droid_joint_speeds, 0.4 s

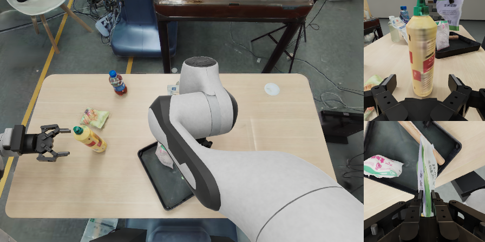R joints 10 0 13 -126 10 105 -4, 387 -43 240, -38 1 -92, -35 -93 13, 12. L joints 28 39 24 -112 -60 79 116, 422 442 120, 22 -93 -31, -97 -23 0, 85. Camera 223 -32 895, 38 3 -92, 8 -100 -1

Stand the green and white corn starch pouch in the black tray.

[0.11, -0.07, 0.11, -0.29, 0.16, 0.27, 0.18, 1.00, 0.00, 0.00, 0.00, 0.00, 0.00, 0.00, 0.00, 0.00]
